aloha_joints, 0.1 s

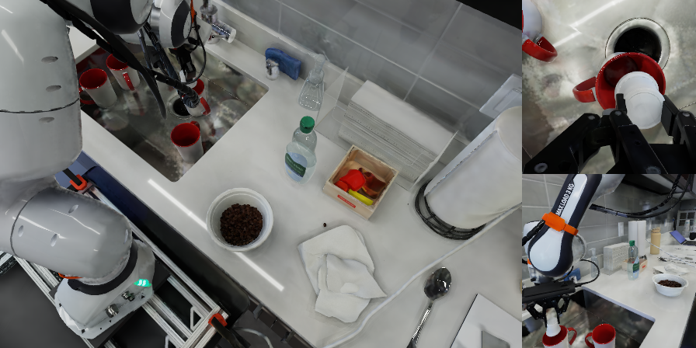R joints 22 34 10 -117 -6 152 57, 503 328 0, 0 7 -100, 38 92 6, 35. Camera 82 -335 822, 34 29 -90, 66 -75 1
[0.376, 0.597, 0.179, -2.040, -0.101, 2.660, 0.988, 0.40]

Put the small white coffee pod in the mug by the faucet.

[0.379, 0.626, 0.175, -2.020, -0.104, 2.669, 0.989, 0.00]
